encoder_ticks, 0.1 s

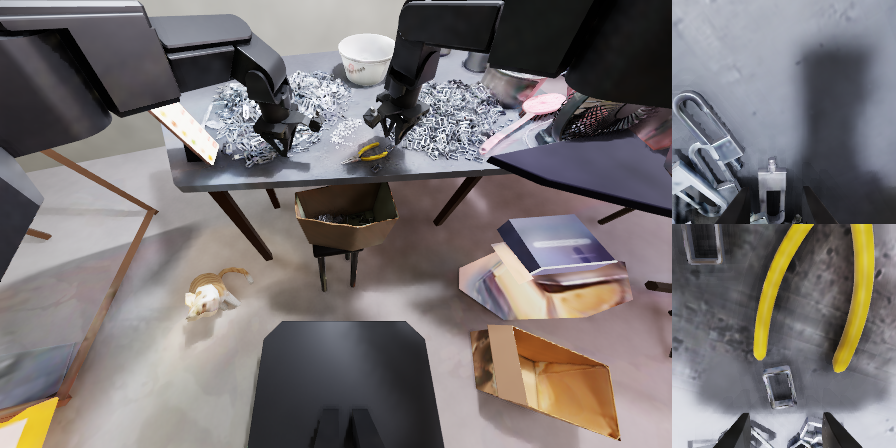R joints -89 12 104 -50 -6 78 -2, 674 -117 35, 2 1 -100, 78 62 2, 33. L joints 84 -23 -99 56 60 -68 -57, 645 153 23, 0 1 -100, -97 25 0, 24. Torso joints 131. Base. Camera 218 23 391, 50 1 -87, 0 -100 -1
1031,2182,3229,1475,1979,2935,2023,33,3002,1791,927,2685,2728,1279,1404,24,131,0,0,2048

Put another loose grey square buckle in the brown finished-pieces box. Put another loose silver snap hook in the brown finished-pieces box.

1032,2172,3287,1481,1951,2903,2002,35,3000,1793,927,2680,2725,1279,1406,25,131,0,0,2048
